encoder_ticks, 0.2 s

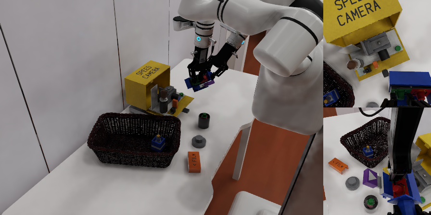R joints 74 45 -28 121 -78 -24 -27, 291 -153 186, 34 55 -77, 90 -44 9, 28. L joints -110 -100 -31 -55 -102 78 130, 309 -77 202, 7 -3 -100, -44 -90 0, 23. Camera -50 783 731, 42 -70 -58, -86 -51 0
2886,2559,1724,3429,1165,1772,1739,28,795,909,1700,1423,882,2933,3530,23

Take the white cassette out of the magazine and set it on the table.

2886,2559,1724,3429,1165,1772,1739,0,797,903,1702,1429,884,2930,3528,0
